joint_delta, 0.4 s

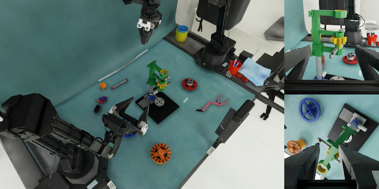R joints -17 15 -38 9 92 52, 109 5 347, -5 38 -92, 38 -85 -37, 25. L joints -40 -14 77 -53 -84 22, -29 174 218, 24 -96 17, -97 -24 0, 62. Camera -332 450 824, 43 -42 -80, -69 -72 0

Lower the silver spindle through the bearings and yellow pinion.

R472511556514473650499 L500500500500500500501
